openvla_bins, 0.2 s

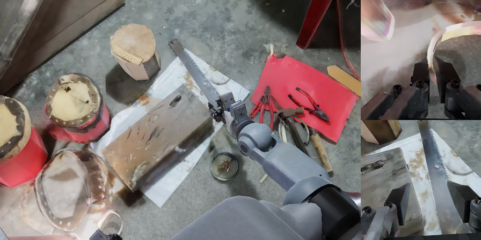R 124 -67 1381, -31 -42 85, 91 -40 14, 48. L -266 398 1329, -41 -6 91, 66 -71 25, 9. Camera 1452, 0 -33 -95

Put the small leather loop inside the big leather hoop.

128 128 128 128 128 128 122 128 127 124 128 128 128 0
